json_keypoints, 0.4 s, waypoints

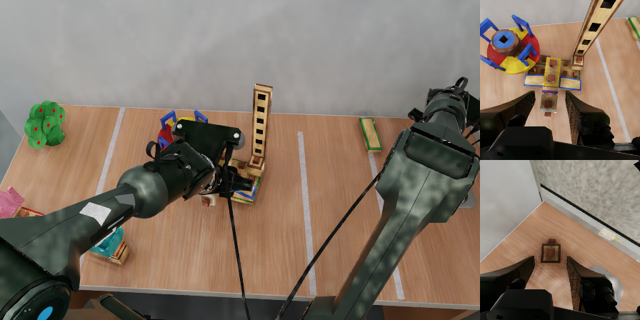R 440 -453 29, 29 -38 -88, -79 -61 0, 54. L 276 45 103, 49 -7 -87, -15 -99 0, 53. Camera -112 -31 712, 58 3 -81, 6 -100 0
{"right": {"points": [404.4, -406.7, 133.9, 468.6, -429.8, 28.5, 410.4, -475.2, 28.8]}, "left": {"points": [217.0, 54.1, 206.5, 270.8, 9.1, 102.5, 281.6, 81.4, 102.5]}}

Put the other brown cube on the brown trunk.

{"right": {"points": [407.6, -411.0, 132.8, 452.6, -451.5, 28.8, 436.9, -463.9, 28.7]}, "left": {"points": [217.0, 54.0, 206.5, 270.7, 8.7, 102.5, 281.7, 81.8, 102.6]}}
